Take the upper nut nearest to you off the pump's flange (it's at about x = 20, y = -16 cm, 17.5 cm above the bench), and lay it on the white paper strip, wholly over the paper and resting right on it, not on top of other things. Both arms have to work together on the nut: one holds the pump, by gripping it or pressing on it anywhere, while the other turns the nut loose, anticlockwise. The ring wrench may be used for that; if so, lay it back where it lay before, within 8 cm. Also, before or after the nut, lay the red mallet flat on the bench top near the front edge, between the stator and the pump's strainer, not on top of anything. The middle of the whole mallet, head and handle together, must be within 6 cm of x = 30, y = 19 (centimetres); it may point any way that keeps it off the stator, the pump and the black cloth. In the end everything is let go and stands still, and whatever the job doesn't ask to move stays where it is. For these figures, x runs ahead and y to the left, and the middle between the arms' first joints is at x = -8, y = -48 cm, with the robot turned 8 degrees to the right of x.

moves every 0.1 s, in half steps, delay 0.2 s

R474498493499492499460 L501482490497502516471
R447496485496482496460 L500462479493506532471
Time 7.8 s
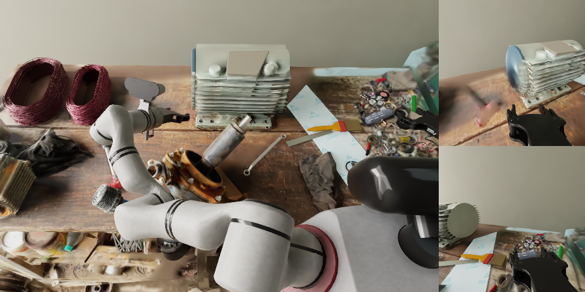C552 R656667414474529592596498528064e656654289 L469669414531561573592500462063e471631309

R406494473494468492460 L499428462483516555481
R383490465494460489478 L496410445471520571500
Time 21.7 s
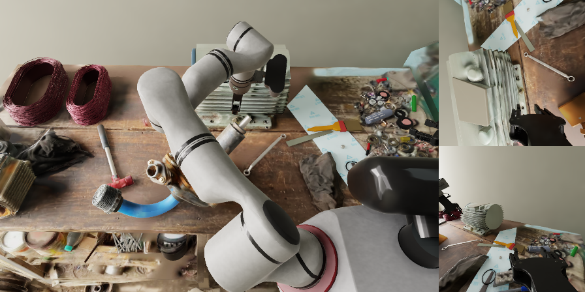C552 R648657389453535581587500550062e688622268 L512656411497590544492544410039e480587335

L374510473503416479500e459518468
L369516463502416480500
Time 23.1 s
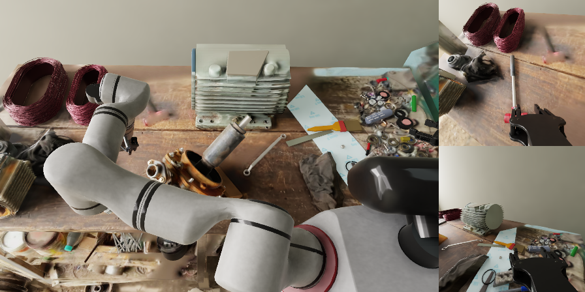C552 R648657389453535581587500550062e688622268 L428674373469592523588519543039e455595301

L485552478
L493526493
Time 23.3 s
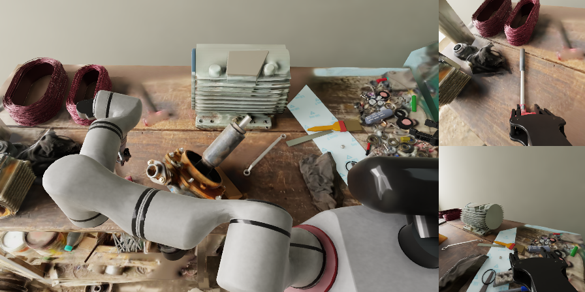C552 R648657389453535581587500550062e688622268 L423681369468592521585519549039e454598298

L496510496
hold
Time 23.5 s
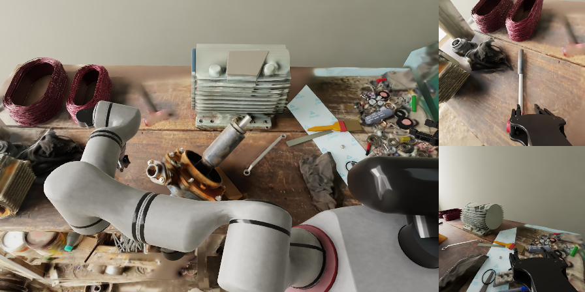C552 R648657389453535581587500550062e688622268 L422685367468592521585518549039e454600297

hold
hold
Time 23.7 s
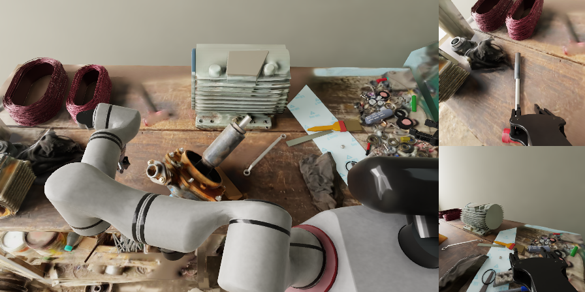C552 R648657389453535581587500550062e688622268 L422686367468592521585519549039e454601297

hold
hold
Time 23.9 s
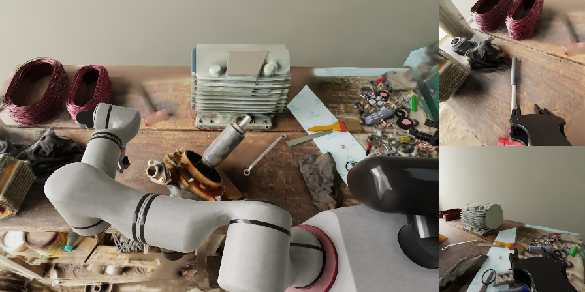C552 R648657389453535581587500550062e688622268 L422686367468592521585519549039e454601297

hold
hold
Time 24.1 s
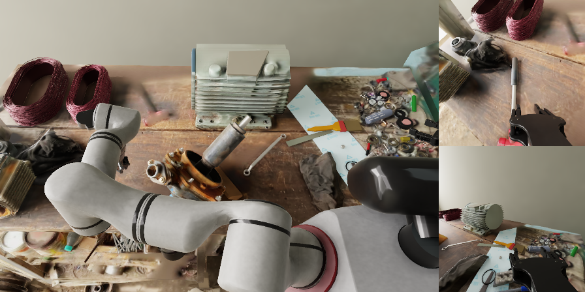C552 R648657389453535581587500550062e688622268 L422686367467592521585519549039e454601297

L494502497497502500488
L490504496493502499488
L491504498493500499492
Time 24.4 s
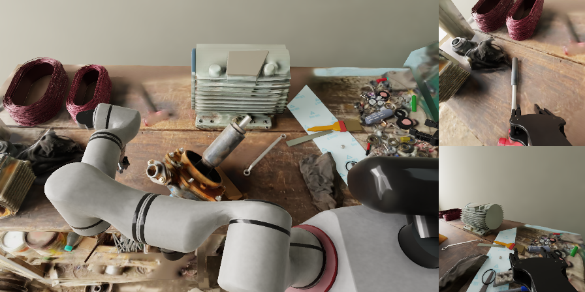C552 R648657389453535581587500550062e688622268 L421686367467592521585519549037e454601297

L494504500494500497500
L493506499494502497500
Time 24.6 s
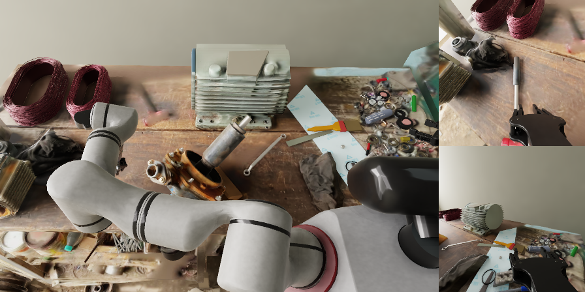C552 R648657389453535581587500550062e688622268 L420687366467593519585521548029e454601299

L490506499494502497500
L493506499494502497500
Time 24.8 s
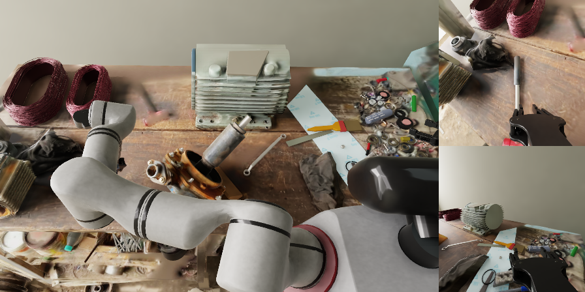C552 R648657389453535581587500550062e688622268 L419687366468593517586521547028e455601300

L493506499496500496500
L494508500496500496500
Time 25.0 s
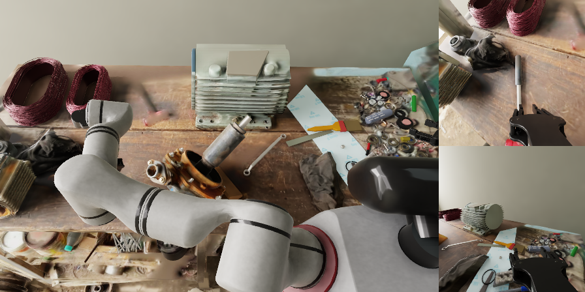C552 R648657389453535581587500550062e688622268 L417688365468594515586522546028e455602302

L494510500496500496500
L496510502496502496500
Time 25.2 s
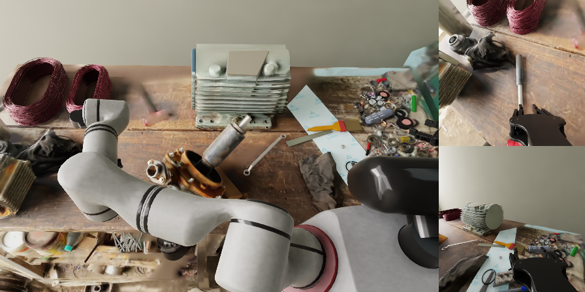C552 R648657389453535581587500550062e688622268 L416688365469594513586522545028e456602304

L496510502
L499512504
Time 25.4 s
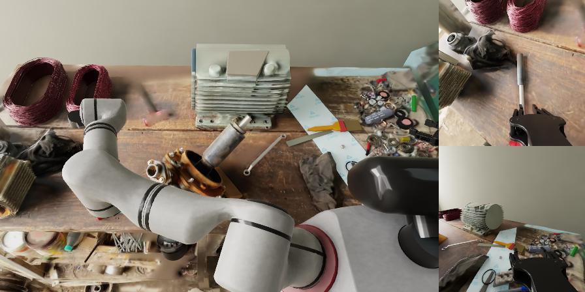C552 R648657389453535581587500550062e688622268 L415689365470595512587522545028e457603306

L499514504
L497514503
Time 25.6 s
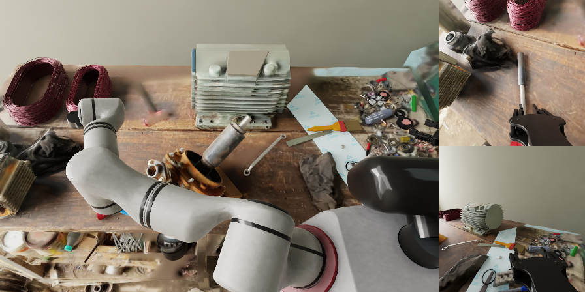C552 R648657389453535581587500550062e688622268 L414690365471595511587522544028e457603307

L497508503
L497510503
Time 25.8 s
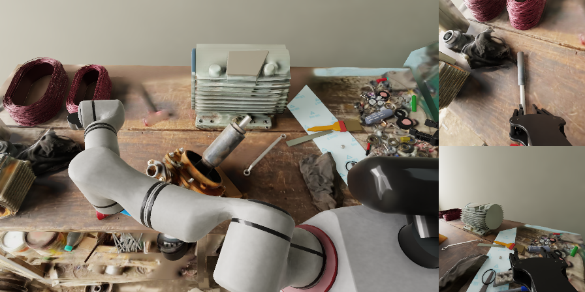C552 R648657389453535581587500550062e688622268 L414692365471595511587521544028e458604307

L499512504
L497514503
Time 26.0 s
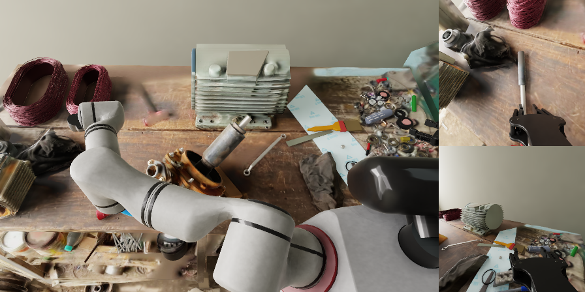C552 R648657389453535581587500550062e688622268 L414693365471595511587521544028e458605308

L497512503
L497512503
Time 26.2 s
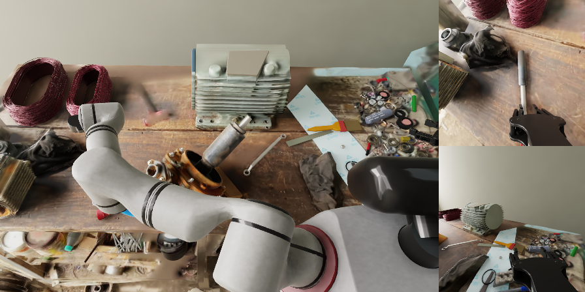C552 R648657389453535581587500550062e688622268 L413694365471595511587521544028e458606308

L500508503
L500502503
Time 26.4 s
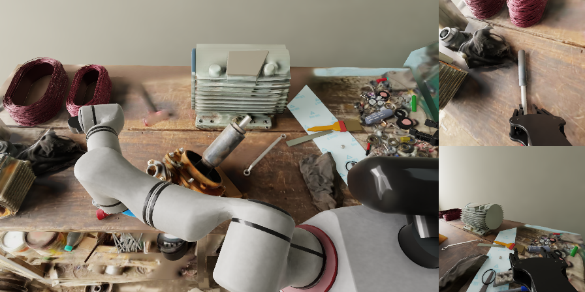C552 R648657389453535581587500550062e688622268 L413695365471595511587521544028e459606309

hold
hold
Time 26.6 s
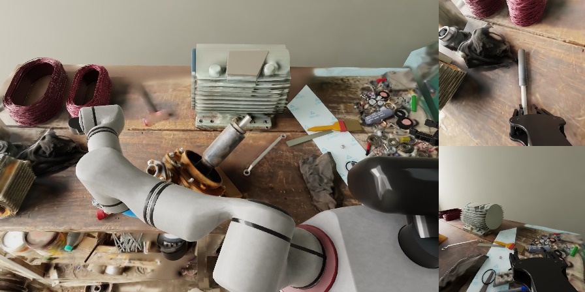C552 R648657389453535581587500550062e688622268 L413696365471595511587521544028e459607309

hold
hold
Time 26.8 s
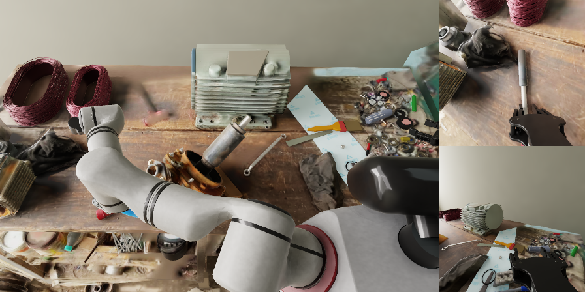C552 R648657389453535581587500550062e688622268 L413696366471595511587521544028e459607309

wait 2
L499504501500500500472
L497508500500500500472
L501508501499500499484
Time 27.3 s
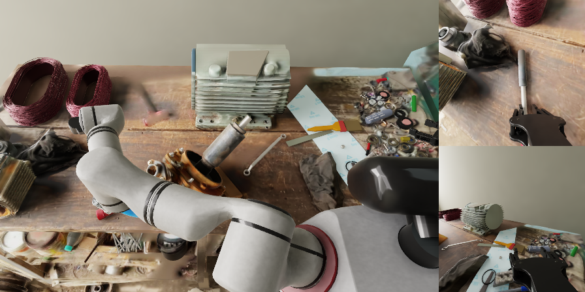C552 R648657389453535581587500550062e688622268 L413696366471595511587521544022e459607309

L501506501499500499487
L503498505503500500487
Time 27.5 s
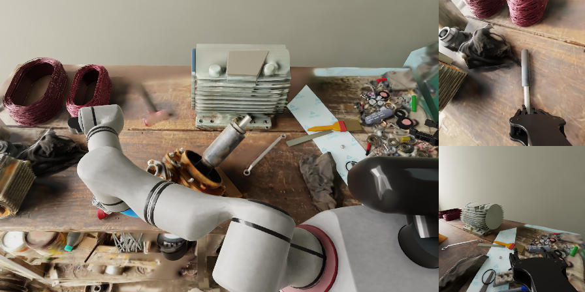C552 R648657389453535581587500550062e688622268 L412696366471595511587522544013e460607310

L503488508504500501487
L501472520509500502490
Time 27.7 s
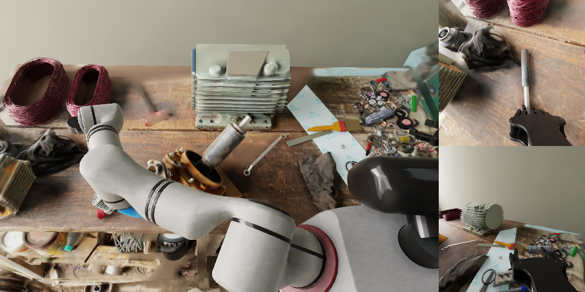C552 R648657389453535581587500550062e688622268 L412696366471595511587522544013e460607311

L497458530513498506490
L494458537516498509490
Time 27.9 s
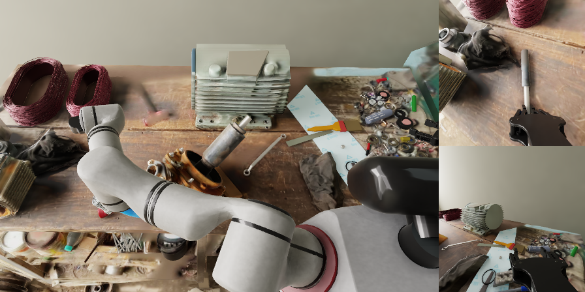C552 R648657389453535581587500550062e688622268 L413695367471595512587521544013e459606309

L494464540515498511490
L493472534512498508490
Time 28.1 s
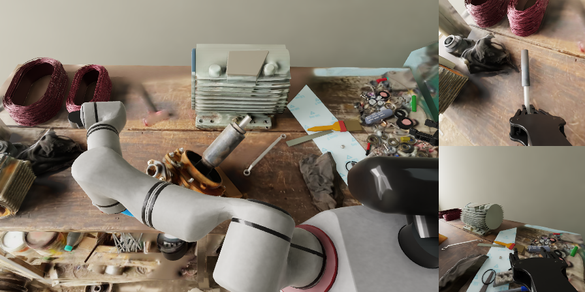C552 R648657389453535581587500550062e688622268 L413691371469593517586521546013e458605308

L496476531510500507490
L495484517506498505490
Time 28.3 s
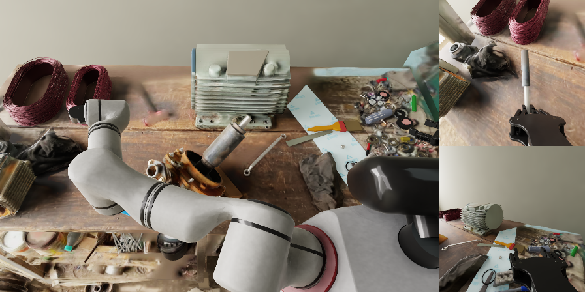C552 R648657389453535581587500550062e688622268 L413688374466592521585521548013e458604307

L496492507
L494496500
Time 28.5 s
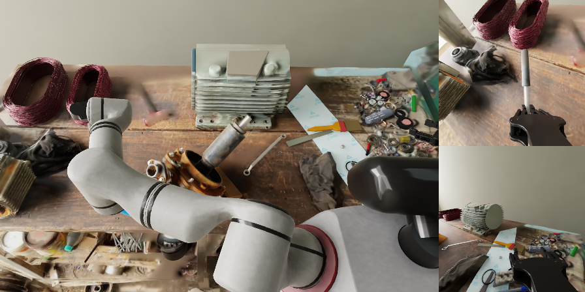C552 R648657389453535581587500550062e688622268 L413687377464590523584521549013e458604307

L497496503
L499496501
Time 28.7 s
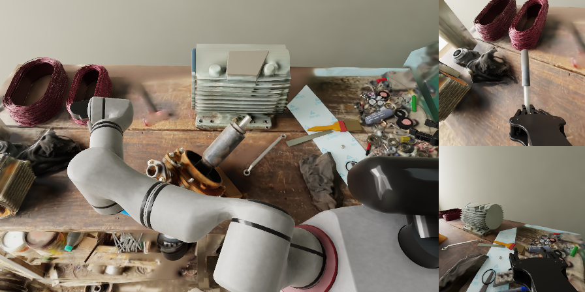C552 R648657389453535581587500550062e688622268 L412687377463590524584521550013e458604307

L499496501
hold
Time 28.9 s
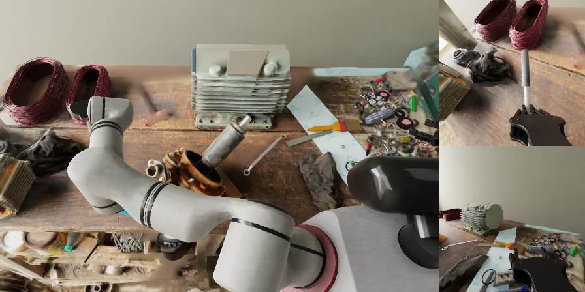C552 R648657389453535581587500550062e688622268 L412686377463590524584521550013e458604307

L496498499
hold
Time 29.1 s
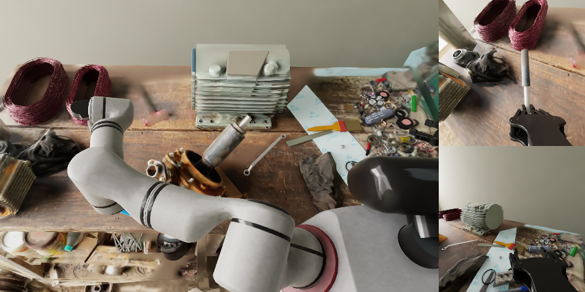C552 R648657389453535581587500550062e688622268 L413686378463590524584521549013e458604307

hold
hold
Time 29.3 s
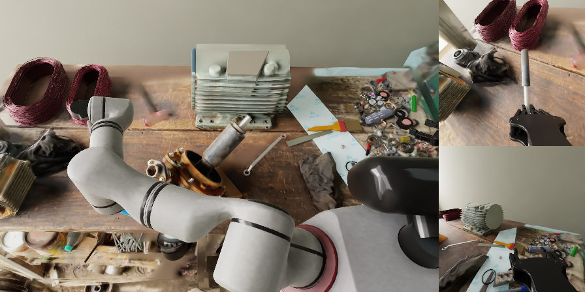C552 R648657389453535581587500550062e688622268 L412686377463590524584521550013e458604307

L499490499503490500490
L498482496506478500490
L497472492509462502490
L498468487510448507490
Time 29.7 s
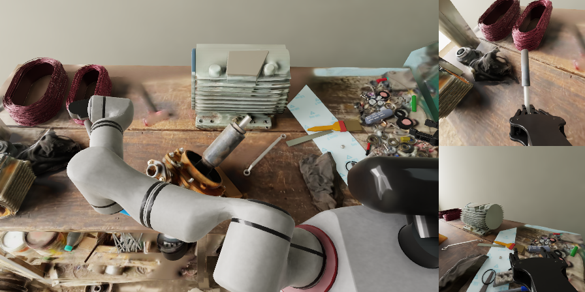C552 R648657389453535581587500550062e688622268 L412685377462590523581520555013e457603307

L497474479507444507490
L497484473506444503490
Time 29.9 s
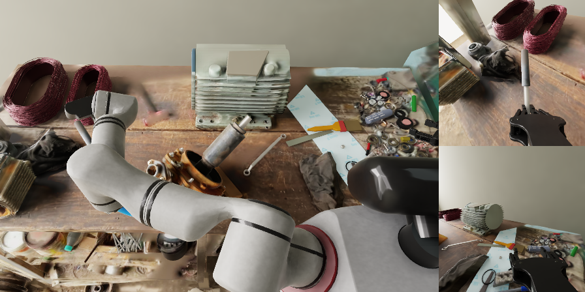C552 R648657389453535581587500550062e688622268 L411682376457588519570519569013e458602308

L497498465504442501490
L498506460503442500490
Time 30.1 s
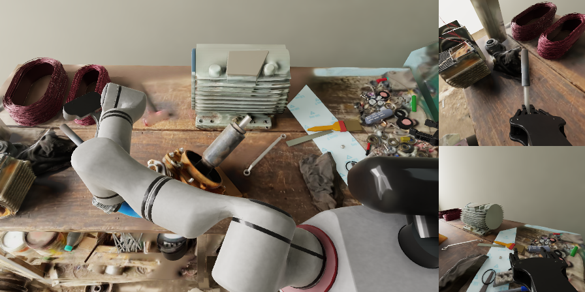C552 R648657389453535581587500550062e688622268 L411679373452587512553517583013e459601311

L502518459501444499490
L500526457504446498490
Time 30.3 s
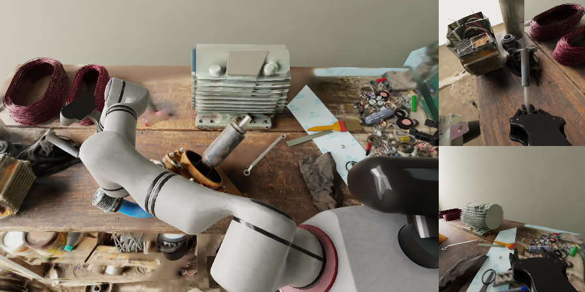C552 R648657389453535581587500550062e688622268 L410679369450587503533516593013e461602315

L502536464501464499490
L500538470499480499490
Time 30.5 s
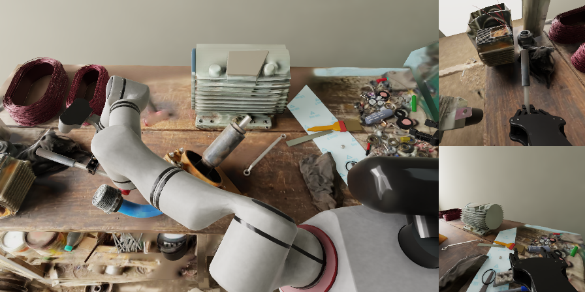C552 R648657389453535581587500550062e688622268 L409681364451587494513514598013e464603319

L500536482500490500490
L499532489
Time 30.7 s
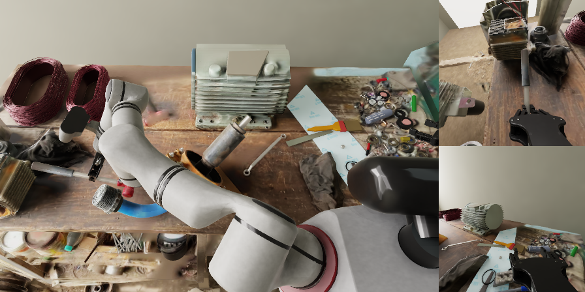C552 R648657389453535581587500550062e688622268 L409685361453587489501514599013e466605320

L498530490
L498528493
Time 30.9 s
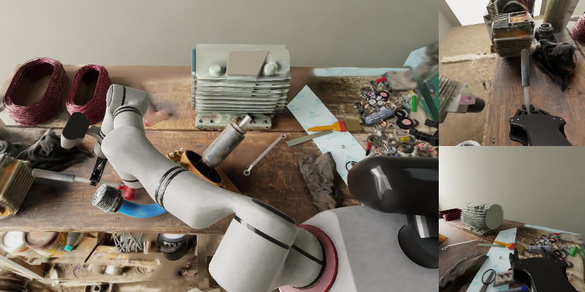C552 R648657389453535581587500550062e688622268 L409688359453587488498513599013e466607321

L501528496
L504526498
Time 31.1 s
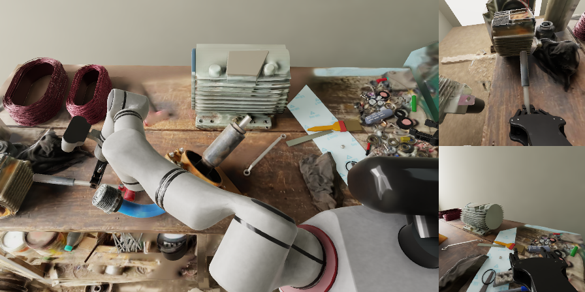C552 R648657389453535581587500550062e688622268 L408690359452587488498513599013e466608320

L503522500
L504520501
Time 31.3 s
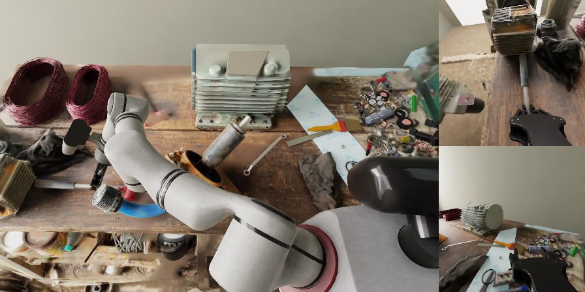C552 R648657389453535581587500550062e688622268 L408693358452587487498513599013e467609321

L504516501
L504514501
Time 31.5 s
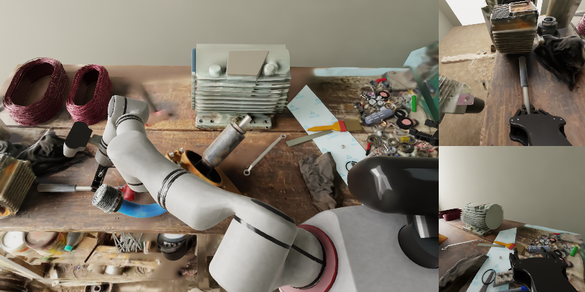C552 R648657389453535581587500550062e688622268 L408695358452587487498514599013e467610321

L504508501
L504508501
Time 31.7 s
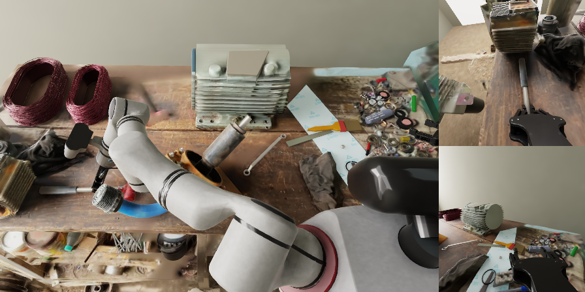C552 R648657389453535581587500550062e688622268 L408696358452587487498514599013e468611321

L504508501
L504508501
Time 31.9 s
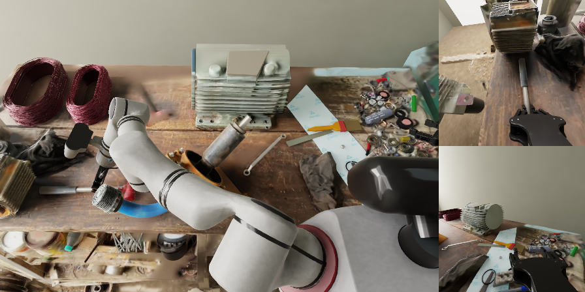C552 R648657389453535581587500550062e688622268 L408696358452587487498514599013e468611322

L504508501
L506508500
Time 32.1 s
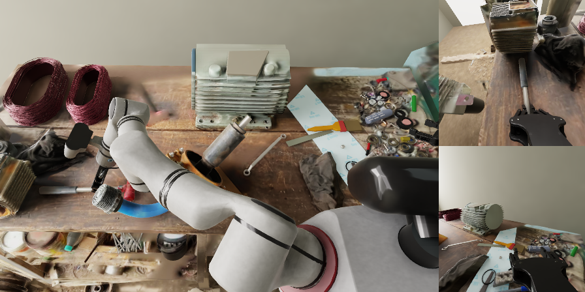C552 R648657389453535581587500550062e688622268 L408696358452587487498514599013e468611322

L507508501
L506508500
